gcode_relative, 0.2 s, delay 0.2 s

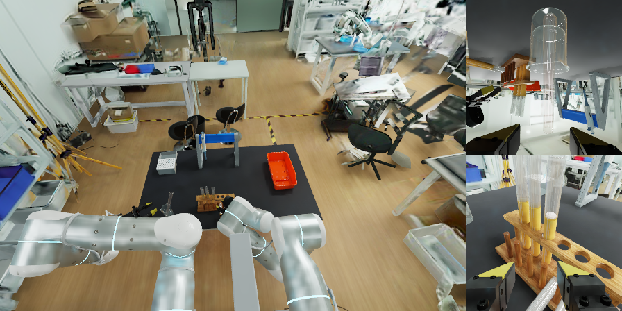R 569 61 106, 61 60 -52, 70 -71 1, 43. L 553 446 160, 57 -81 -14, 82 57 0, 44. Camera -112 23 1243, 69 -5 -72, -8 -100 -1

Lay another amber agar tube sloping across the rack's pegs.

T1 G91 G1 X12.7 Y3.1 Z2.8 A7.8 B-8.8 C-2.9 S43.6
T2 G91 G1 X0.0 Y0.0 Z0.0 A0.0 B0.0 C0.0 S45.2
